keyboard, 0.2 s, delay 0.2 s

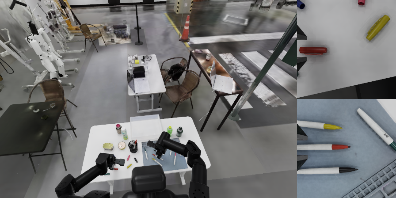R 84 1296 526, -1 100 1, 50 0 87, 25. L -342 1298 436, 0 100 1, -15 1 -99, 29. Camera 1349, -1 71 70, 100 2 0

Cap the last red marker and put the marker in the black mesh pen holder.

R> a4 f12 w2 L> d4 f13
